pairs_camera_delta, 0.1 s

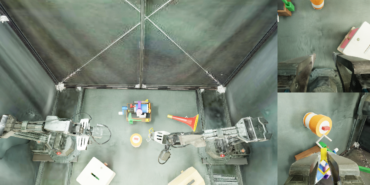R 69 243 1068, -65 12 75, -75 -28 -60, 11. L -245 244 1004, 29 43 85, 0 89 -45, 32. Camera 1245, 1 -45 -89

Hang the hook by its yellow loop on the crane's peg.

R: position x=-5 y=-20 z=-7 rotation rx=+7.9 ry=-6.0 rz=-4.9 grip=-11 | L: position x=+0 y=+0 z=+0 grip=-1
